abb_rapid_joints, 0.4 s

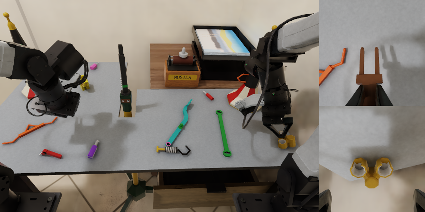R joints 0 94 56 -65 26 -62, 221 -383 62, -20 -43 -88, 91 -42 0, 84. L joints -26 71 38 -38 -22 -18, 251 257 70, 43 21 -88, -2 -97 -24, 13. Camera -166 -14 465, 75 -2 -66, -1 -100 3
T_ROB_R: MoveAbsJ [0.1,94.3,56.4,-64.9,25.9,-61.7], vmax, fine, tool0;
T_ROB_R: g_MoveTo 84.1;
T_ROB_L: MoveAbsJ [-26.4,71.5,38.3,-37.8,-22.0,-18.0], vmax, fine, tool0;
T_ROB_L: g_MoveTo 13.3;

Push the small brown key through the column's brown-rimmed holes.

T_ROB_R: g_MoveTo 83.5;
T_ROB_L: MoveAbsJ [-39.9,75.0,38.5,-30.6,-30.3,-32.7], vmax, fine, tool0;
T_ROB_L: g_MoveTo 0.0;
